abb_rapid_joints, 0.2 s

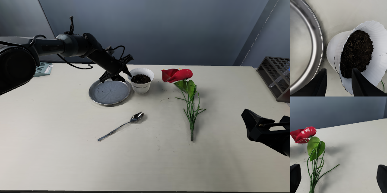R joints 2 12 -9 17 23 -6, 187 -293 219, 95 -2 -31, -8 -98 -16, 92. L joints -6 128 -99 -38 44 -11, 494 74 97, 30 -50 -81, 22 -79 57, 31. Camera -12 -2 487, 70 -1 -71, 0 -100 2
T_ROB_R: MoveAbsJ [2.1,11.9,-9.2,16.8,22.9,-6.5], vmax, fine, tool0;
T_ROB_R: g_MoveTo 91.6;
T_ROB_L: MoveAbsJ [-6.2,127.9,-98.6,-38.2,44.5,-10.5], vmax, fine, tool0;
T_ROB_L: g_MoveTo 31.3;

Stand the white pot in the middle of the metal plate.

T_ROB_R: MoveAbsJ [13.6,34.5,-25.2,18.9,23.9,0.7], vmax, fine, tool0;
T_ROB_R: g_MoveTo 78.9;
T_ROB_L: MoveAbsJ [-7.4,131.4,-100.6,-38.8,41.3,-10.4], vmax, fine, tool0;
T_ROB_L: g_MoveTo 26.4;
